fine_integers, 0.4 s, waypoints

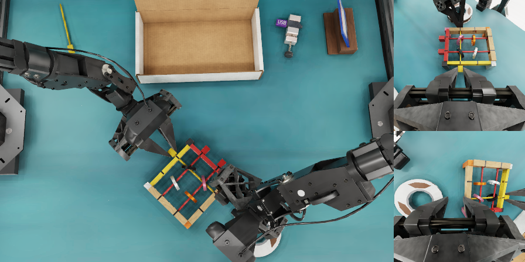R -163 -58 36, -8 39 -92, 68 70 24, 36. L -48 61 40, -52 -54 -66, -71 70 0, 11. Camera -166 4 766, 21 0 -98, -2 -100 0
-16256,-5788,3622,-10274,-26858,-5059,3587,-4765,6099,3997,8973,-21505,4105,1099

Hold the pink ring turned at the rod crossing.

-16305,-5635,4078,-10261,-26762,-5191,3460,-5234,5596,3947,9056,-21387,4224,0
